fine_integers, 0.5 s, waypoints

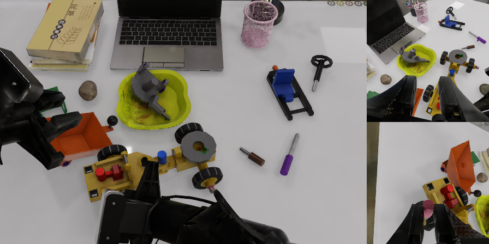R 242 67 130, 42 66 -62, 88 -15 45, 11. L 328 135 286, 61 -55 -57, -74 -65 -16, 24. Camera 6 -37 726, 56 -1 -83, -1 -100 0
24196,6667,13017,-18662,-19319,-12732,1075,32835,13455,28597,23070,-11634,13042,2408

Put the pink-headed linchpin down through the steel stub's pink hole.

29393,-2048,12958,-23877,-10383,-14402,0,32828,13427,28589,23064,-11649,13043,2358
